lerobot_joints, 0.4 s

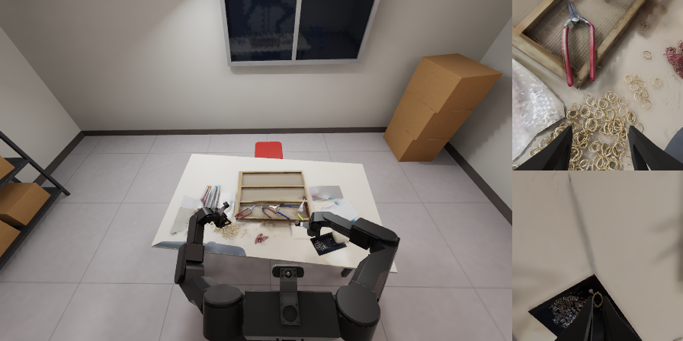R joints -68 39 93 -81 -63 30 68, 445 -205 52, 0 0 -100, 97 -23 0, 8. L joints 37 -34 -15 61 56 -59 -73, 516 282 97, 26 -55 -79, -83 -55 11, 49. Camera -122 73 1216, 68 3 -74, 1 -100 -3
{"right_j1.pos": -67.7, "right_j2.pos": 39.2, "right_j3.pos": 92.8, "right_j4.pos": -81.3, "right_j5.pos": -63.4, "right_j6.pos": 29.8, "right_j7.pos": 67.5, "right_grip.pos": 8, "left_j1.pos": 36.5, "left_j2.pos": -33.9, "left_j3.pos": -15.1, "left_j4.pos": 61.2, "left_j5.pos": 56.1, "left_j6.pos": -58.5, "left_j7.pos": -72.5, "left_grip.pos": 49}

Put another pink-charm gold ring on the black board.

{"right_j1.pos": -65.1, "right_j2.pos": 54.3, "right_j3.pos": 90.9, "right_j4.pos": -86.0, "right_j5.pos": -58.8, "right_j6.pos": 37.1, "right_j7.pos": 60.9, "right_grip.pos": 4, "left_j1.pos": 36.5, "left_j2.pos": -33.9, "left_j3.pos": -15.1, "left_j4.pos": 61.2, "left_j5.pos": 56.1, "left_j6.pos": -58.5, "left_j7.pos": -72.5, "left_grip.pos": 50}
